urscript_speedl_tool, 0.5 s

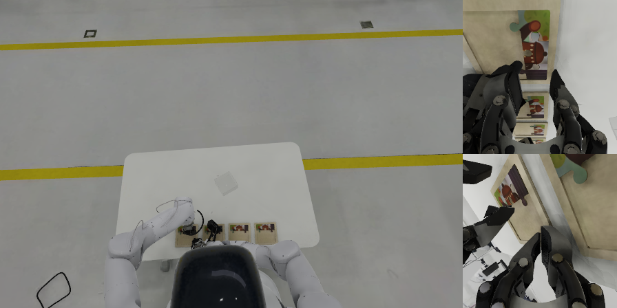R -198 1433 326, -57 73 38, 61 69 -39, 0. L -216 1415 395, 0 100 -2, -3 2 100, 31. Camera 1445, -1 87 50, 100 1 0

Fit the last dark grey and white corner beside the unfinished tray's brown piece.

speedl(in_tool([0.006, -0.019, -0.029, -0.04, -0.01, 0.00]), a=5) # right
rq_move(255) # right
speedl(in_tool([0.113, -0.042, -0.110, -0.02, 0.00, 0.59]), a=5) # left
rq_move(95) # left
